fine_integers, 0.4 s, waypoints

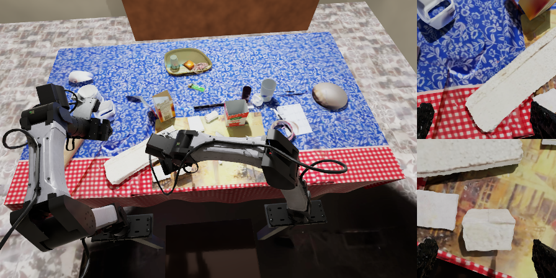R 200 92 104, 35 13 -93, 33 -94 0, 88. L 281 355 215, 43 -9 -90, -18 -98 1, 90. Camera -150 2 871, 49 -2 -87, -8 -100 -2
19970,9161,10418,-29787,-5123,-5692,8753,28064,35460,21500,30013,-2648,6889,9023

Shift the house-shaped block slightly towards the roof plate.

19331,4629,16512,-29719,-4977,-5899,9312,27685,35401,22939,30069,-2621,7443,9084
